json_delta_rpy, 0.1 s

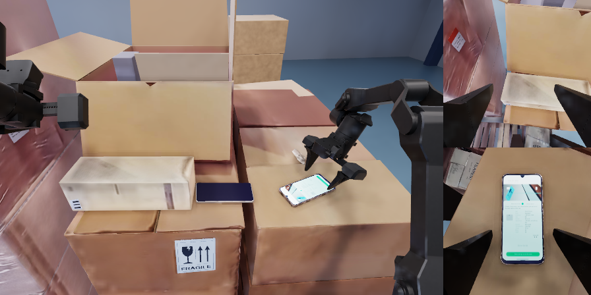R 379 -321 46, -10 40 -91, 94 34 4, 86. L 351 312 282, 76 0 -65, 0 -100 0, 86. Camera -125 28 514, 83 -10 -56, -13 -99 0

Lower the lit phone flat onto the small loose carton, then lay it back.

{"right": {"position": {"x": 0.2, "y": -0.1, "z": -8.1}, "rotation": {"roll": 0.0, "pitch": 0.2, "yaw": 0.0}}}
